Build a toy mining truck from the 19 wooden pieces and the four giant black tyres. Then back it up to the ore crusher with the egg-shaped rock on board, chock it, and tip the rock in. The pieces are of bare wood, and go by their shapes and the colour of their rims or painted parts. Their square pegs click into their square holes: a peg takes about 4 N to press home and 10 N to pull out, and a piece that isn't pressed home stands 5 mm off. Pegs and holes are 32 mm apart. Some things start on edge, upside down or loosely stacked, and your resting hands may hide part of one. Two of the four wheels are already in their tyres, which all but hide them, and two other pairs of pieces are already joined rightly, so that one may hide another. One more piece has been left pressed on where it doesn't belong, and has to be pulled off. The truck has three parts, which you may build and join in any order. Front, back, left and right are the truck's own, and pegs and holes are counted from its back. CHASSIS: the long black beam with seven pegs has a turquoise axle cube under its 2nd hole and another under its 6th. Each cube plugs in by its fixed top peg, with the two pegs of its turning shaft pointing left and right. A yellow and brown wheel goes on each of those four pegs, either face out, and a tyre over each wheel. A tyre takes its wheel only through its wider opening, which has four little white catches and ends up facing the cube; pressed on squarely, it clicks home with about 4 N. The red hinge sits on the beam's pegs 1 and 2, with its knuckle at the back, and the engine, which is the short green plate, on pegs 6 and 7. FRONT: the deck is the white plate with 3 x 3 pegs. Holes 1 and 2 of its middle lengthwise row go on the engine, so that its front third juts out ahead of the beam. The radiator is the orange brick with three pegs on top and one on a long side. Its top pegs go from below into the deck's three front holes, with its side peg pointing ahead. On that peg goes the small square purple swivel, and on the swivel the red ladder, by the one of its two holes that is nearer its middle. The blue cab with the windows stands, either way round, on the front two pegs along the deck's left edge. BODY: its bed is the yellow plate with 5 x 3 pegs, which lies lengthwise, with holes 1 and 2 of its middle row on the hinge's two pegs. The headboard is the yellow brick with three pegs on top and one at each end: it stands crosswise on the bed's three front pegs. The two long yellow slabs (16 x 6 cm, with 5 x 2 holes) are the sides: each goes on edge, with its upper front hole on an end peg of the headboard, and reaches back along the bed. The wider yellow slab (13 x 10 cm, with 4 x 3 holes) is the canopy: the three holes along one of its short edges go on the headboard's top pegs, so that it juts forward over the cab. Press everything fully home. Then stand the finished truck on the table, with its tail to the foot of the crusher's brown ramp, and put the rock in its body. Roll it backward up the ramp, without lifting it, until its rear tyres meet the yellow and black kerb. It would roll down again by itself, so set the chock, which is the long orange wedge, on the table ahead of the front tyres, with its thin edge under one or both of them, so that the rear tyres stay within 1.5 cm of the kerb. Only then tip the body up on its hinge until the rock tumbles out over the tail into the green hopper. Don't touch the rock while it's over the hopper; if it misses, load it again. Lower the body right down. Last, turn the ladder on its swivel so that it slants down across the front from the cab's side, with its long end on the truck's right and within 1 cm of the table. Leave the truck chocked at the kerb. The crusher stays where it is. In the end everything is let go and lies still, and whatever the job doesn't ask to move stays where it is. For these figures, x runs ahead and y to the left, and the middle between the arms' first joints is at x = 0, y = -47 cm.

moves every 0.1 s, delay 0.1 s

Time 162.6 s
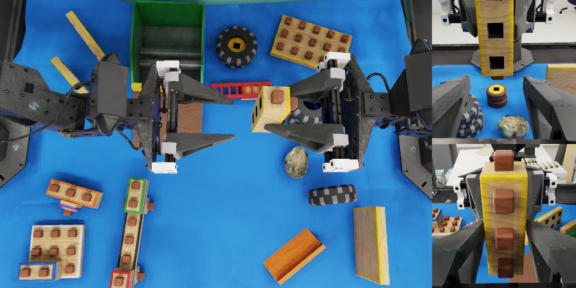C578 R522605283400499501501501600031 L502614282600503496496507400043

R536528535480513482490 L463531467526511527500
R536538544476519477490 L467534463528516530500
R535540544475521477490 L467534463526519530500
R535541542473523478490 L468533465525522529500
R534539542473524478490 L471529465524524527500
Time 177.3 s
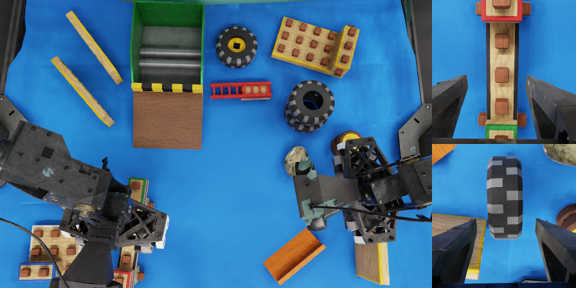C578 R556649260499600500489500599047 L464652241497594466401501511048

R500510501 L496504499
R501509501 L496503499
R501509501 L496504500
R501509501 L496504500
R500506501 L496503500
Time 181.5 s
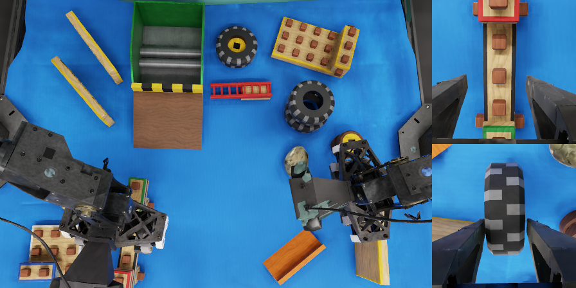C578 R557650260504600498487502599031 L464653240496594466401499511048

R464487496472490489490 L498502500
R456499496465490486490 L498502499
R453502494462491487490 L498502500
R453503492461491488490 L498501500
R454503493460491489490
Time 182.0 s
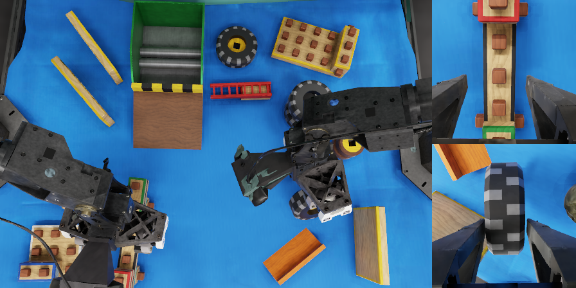C578 R541650259527584454475553581031 L464653240496594466401499511048

R454503494459491491490 L498501500
R456503494459492492490 L498501500
R466505496470495495490 L498501500
R477509496482497498490 L498501500
R487511497492499501490 L499502500
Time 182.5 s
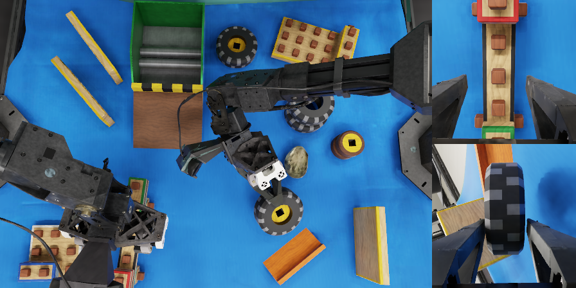C578 R526656258543549424479587544031 L464653240495594466401499511048

R492513497496500503490
R494505498498500504490
R494499499499500503490
R495496498
R495496498
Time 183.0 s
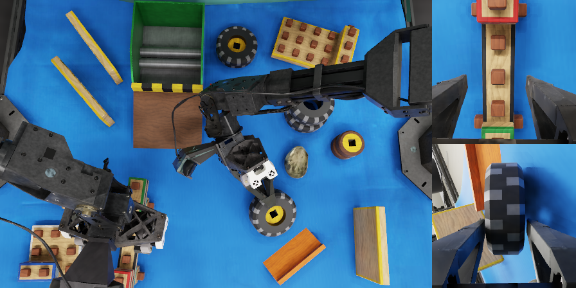C578 R525660258543546423479589541031 L463653240495594466401499511048

R495495499
R494495498499500503490
R495495498499500503490
R495495499499500503490
R495495499499500503490
R495496499499501503490
R495495499499501503490
R495495499499500503490
R496496499
R495495499
R495494499499500503490 L501499501500500499500
R495496499499500503490 L504496500500500497500
R496495498 L505495500500500496500
R495495498499500503490 L504495500
R495495499499500503490 L502495500
R496496499 L502495501
R495495498499500503490 L501495500
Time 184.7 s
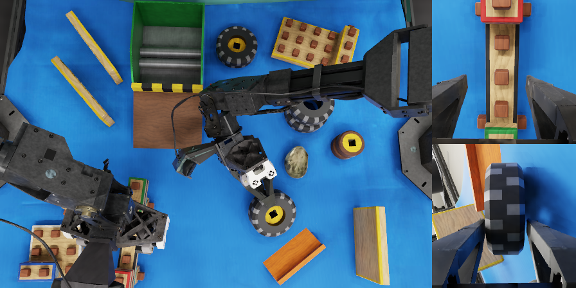C578 R525660258543546423479589541031 L464653240497594466401501511048

R495496499500500503490 L501495501
R495495499499500503490 L501495500
R496496498 L500496500
R495495499499500503490 L501495501
R496495499500500503490 L501495501
R496495498499500503490 L502495501
R495495499499500503490 L502495500
R496495499499500503490 L502495501
R496495499 L501496500
R496496499 L501495501
R496496499 L501496501
R495494499 L502495500
R496495499 L501494500
R494496502500500503516 L500504500500501500500
R492498505500500503516 L499513500
R490498509499500503516 L498523500
R488496512499500503506 L498527500
R487489516499501503500 L500517500
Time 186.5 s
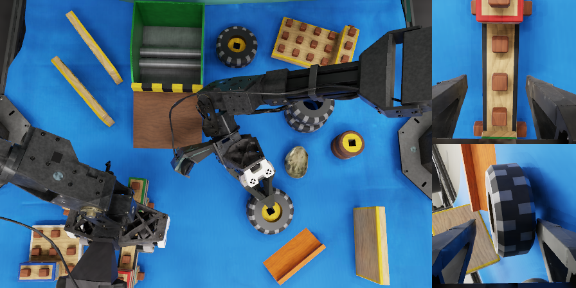C578 R524662260543546423478589541050 L464660240497594466401500510048

R486483517 L499508500
R490478513 L500501500500501500469
R493477506 L500501501500501500469
R495478503 L499501500500501500481
R494476500500499504500 L501500500500501500487
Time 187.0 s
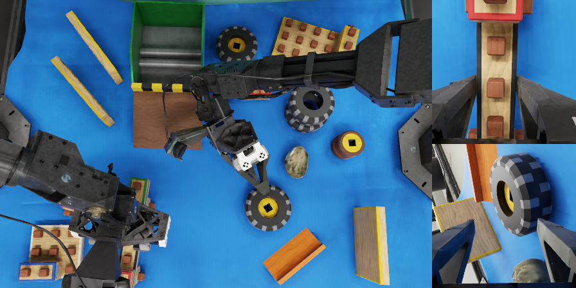C578 R522658265543545422480589541050 L464662240496594466401500510031

R494476501500499504500 L500500500500501500487
R494477501500500504500 L501500500500501500487
R495478500500500504500 L500500501
R494477501500500505500
R494478500499500505500 L502499500
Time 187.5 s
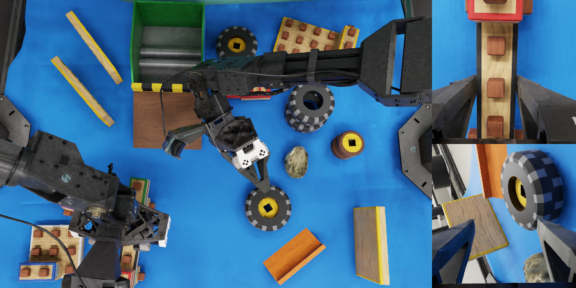C578 R521654265544545423480589541050 L464662240496594466401500510031

R495481500499500505500
R494484499499500505500
R495486500500501504500
R495486499500500504500
R495486499499500504500
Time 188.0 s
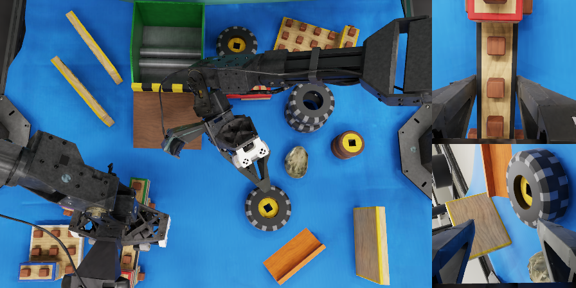C578 R521652265544545423480589541050 L464662240496594466401500511031

R495486500500500505500
R495487500500500505500
R495486499500500505500
R495486500500500505500
R495487500499500505500
R495486500499500504500
R496487499499500504500
R495487500500501505500
R495487500500500505500
R495487499500500505500
R496487499500500504500
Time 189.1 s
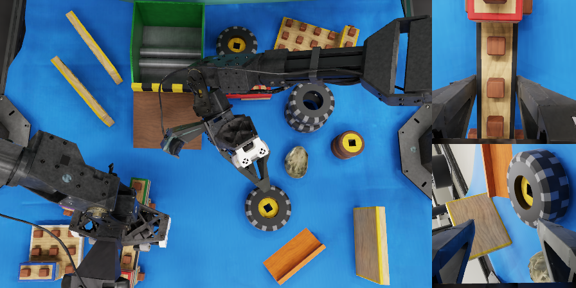C578 R521652265544545423480589541050 L464662240496594466401500511031

R496488501500501504500
R496488499500500504500
R496487500499500504500
R496488500499500504500
R495487500499500504500
R495487499499500504500
R495488500499500505500
R495487499500500505500
R496488500500501504500
R496488499500500504500
R496487500500500504500
R496488500500500504500
R496482500507496515500 L500482500
R497477500515491527500 L500465501
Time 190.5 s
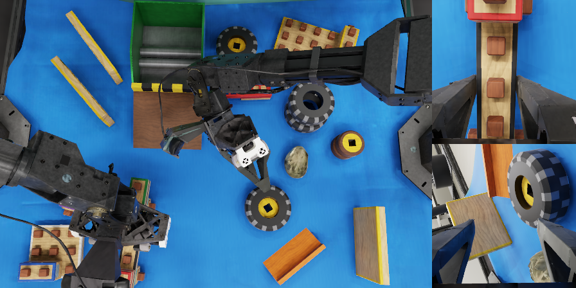C578 R521652266543549424476587543050 L463661240495594466401499512031

R499473499520487533500 L507457505500497490490
R500473497522484533500 L515457509499494479490
R500474497523482531500 L518468515500492469490
R499475499523481530500 L518478520500491464490
R500476499524480528500 L520482522501491461490
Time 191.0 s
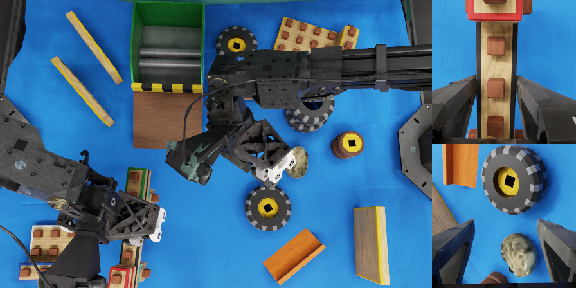C578 R521644267526586456432549555050 L468649245525592468404528506031

R500476500526479527500 L522483524501491460490
R500475500527478525500 L522483525501492460490
R499476500528478523500 L523481526501492460490
R510488481519497514495 L524480529502492460490
R521500463508516508495 L526478532502492459490
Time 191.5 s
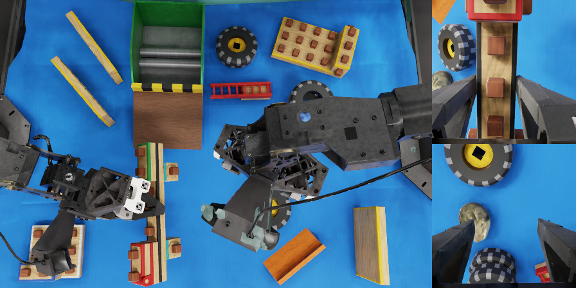C578 R522637265503600498411504545049 L478644255575562476436577500031

R527510454502525505492 L527479535502492459490
R528515453500528504494 L527480536502492460490
R518528468500517504500 L525480537501492460490
R508539481499506503500 L524480536500493460490
R502541493 L513485524499496473490
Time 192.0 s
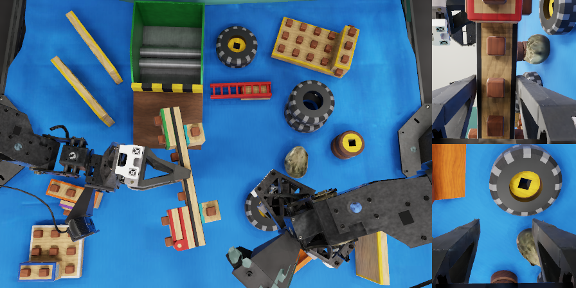C578 R532650249499600500429500570041 L492637271599505488495600501031

R500538497 L505488510499499486490
R500522498 L502491502498500494490
R499509499 L501492500498500497490
R500502498 L501492501498500497490
L501493500
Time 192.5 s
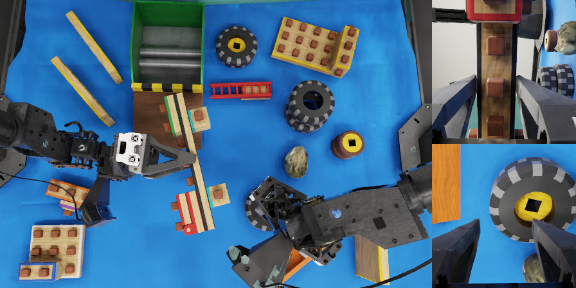C578 R532658249499600500429500571041 L492637273599499489501600501031

R499499498 L501492500498501498490
R500500498 L501492500498501498490
L501492500498500497490
L501491501498500497490
R499498498 L500491502498500497490
R499499498 L500492501498500497490
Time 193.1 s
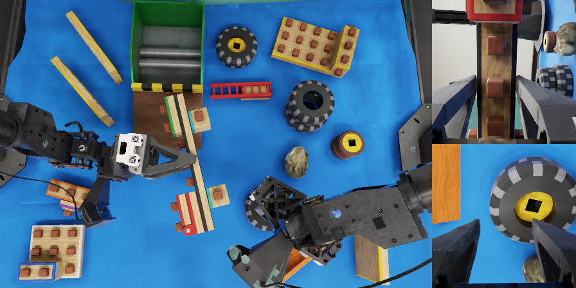C578 R532658249499600500430500571041 L492637272599500488500600501031

R499499498 L501491502498500497490
R500499498 L501491502498499497490
L501491502498499497490
R499498499 L501492502498500497490
R499499498 L500492501498500498490
R500505497 L501492501498500497490
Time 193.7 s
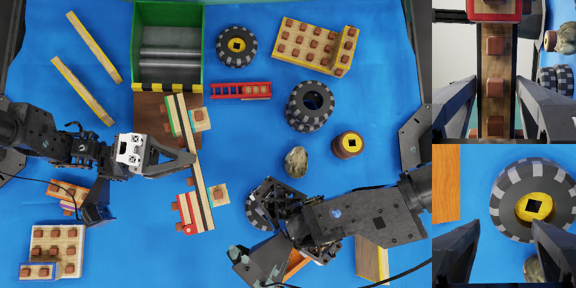C578 R532658249499600500430500571041 L492637272599500488500600501031

R500510498 L500492502497500497490
R501512499 L501491501498500497490
R501511498 L501492501498500497490
R501510499 L500492502498500497490
R501509499 L500492502498500498490
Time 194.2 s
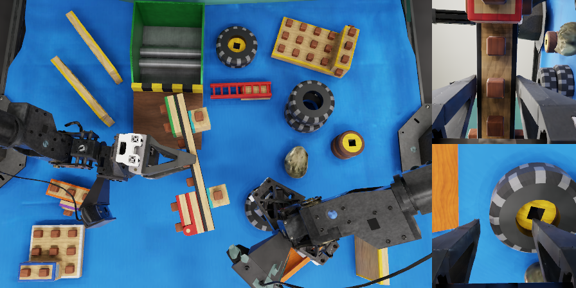C578 R532662249498600500430499571041 L492637272599499488501600501031

R501509499 L500493502498500498490
R502510500 L501491502497500497490
R501506499 L501491502497499497490
R501503498 L501493502498500498490
R501501500 L501492502497500497490
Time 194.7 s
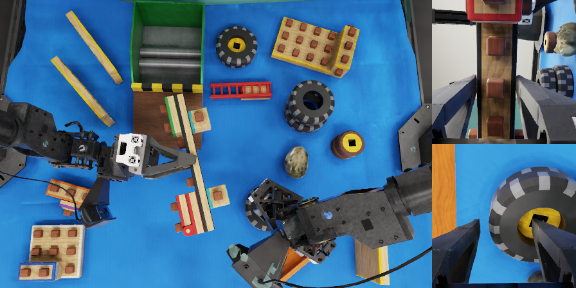C578 R533665249498600500430499571041 L492637272599500488500600501031

R502502500 L501491501498500497490
R502502500500499499472 L500492502498499497490
R500500501500499500472 L501492502497499497490
R501500500500499500484 L500493502498500498490
R501500500500499499489 L501492501498500498490
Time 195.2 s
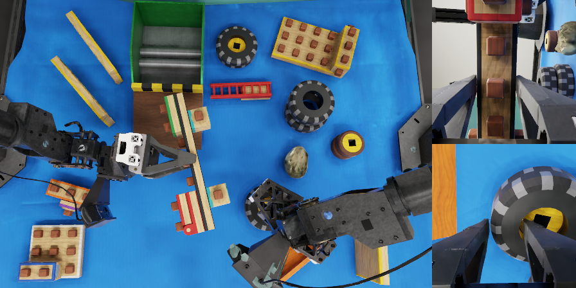C578 R533665249499600500430499571025 L492637272599499489501600501031

R500500499500499500489 L501493501498500498490
R500500501500500500489 L501492501497500497490
L501490501498500497490
L500491502498500497490
L501491501498500497490
L500491501498500497490
L501492501498500497490
L501491501497500497490
L501491501498500497490
L500492502498500497490
L500492502498500497490
L501492502498500497490
L501492502497500497490
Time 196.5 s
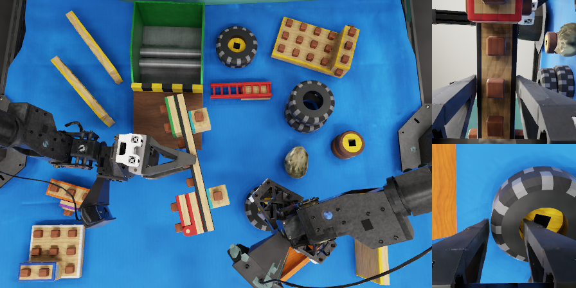C578 R533665249499600500430499571025 L492637272599499488501600502031

L501492503497499498490
L501493503497499498490
L501492502497500497490
L501492502498500497490
L501491501498500497490
L501492502497500498490
L500493502498500498490
L500492502497500497490
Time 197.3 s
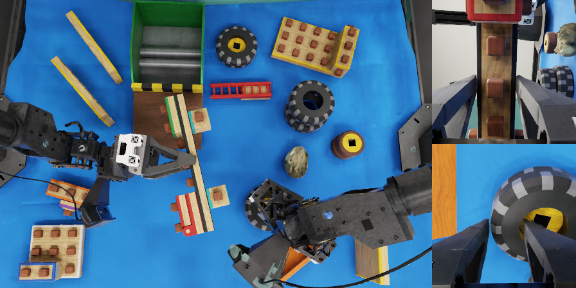C578 R533665249499600500429499571025 L492637272599500488500600502031

L500491502498500497490
L501492503497499497490
L501493502497499498490
L501492503497499498490
L501492501498500498490
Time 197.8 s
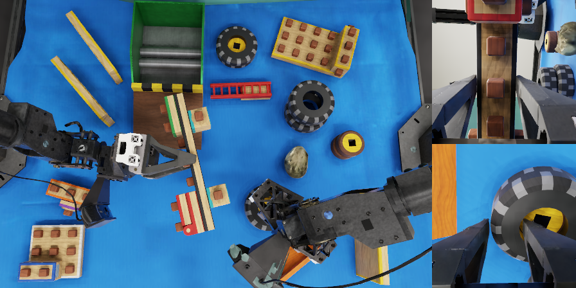C578 R533665249499600500429499571025 L493637273599500489500600501031

L501491500498501497490
L501491501498500497490
L500490502497500497490
L501491501498500497490
L500491502497500497490
R499482499 L501490502498500497490
R499463498 L500492503497499497490
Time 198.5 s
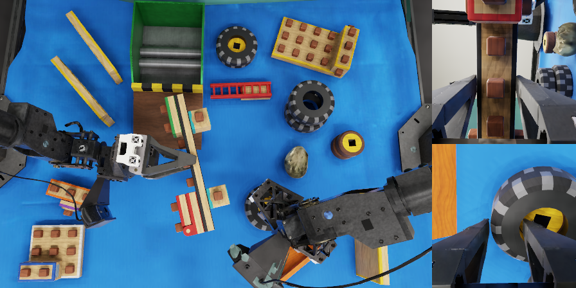C578 R534663249501600500429500571025 L492637272599500488500600502031

R496443497 L501491502497500497490
R493432496 L501491501498500497490
R493429496499499503490 L501491501498500497490
R494428498 L500492503497500497490
R489429503 L500492502497500497490
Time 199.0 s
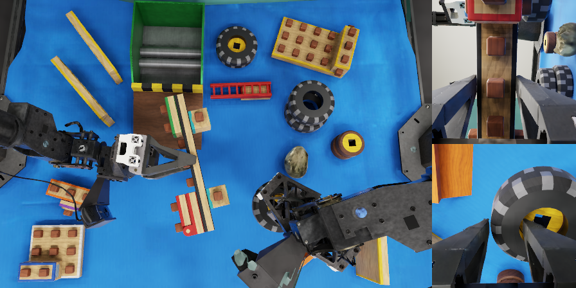C578 R534639249502600500429501571025 L492637272599500488500600502031

R485430508499501503490 L501491501498500497490
R477448517500504503490 L500492502497499497490
R471462523500507504490 L501493503497499498490
R468473527500509504490 L500492502498500498490
R477484518500506502490 L500492501498500498490
